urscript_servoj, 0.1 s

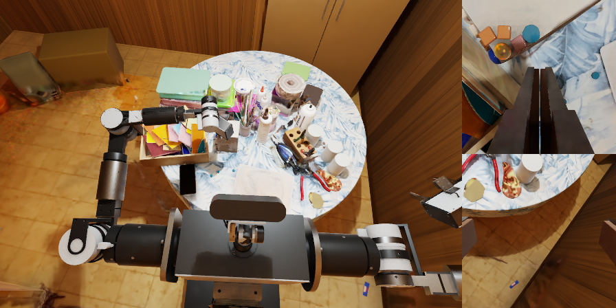R joints 89 23 -9 -116 129 117 20, 182 -540 471, 57 -1 -82, 48 -81 35, 74. L joints -15 88 0 -85 -96 84 -49, 516 96 187, 16 -11 -98, -57 -82 0, 0. Camera -110 37 1150, 49 1 -87, 4 -100 2
servoj([1.5471, 0.4008, -0.1496, -2.0245, 2.2465, 2.0377, 0.3549]) # right
rq_move(0) # right
servoj([-0.2566, 1.5385, 0.0040, -1.4771, -1.6791, 1.4699, -0.8500]) # left
rq_move(255) # left

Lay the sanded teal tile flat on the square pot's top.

servoj([-0.2546, 1.5411, -0.0010, -1.4733, -1.6877, 1.4720, -0.8240]) # left
rq_move(165) # left
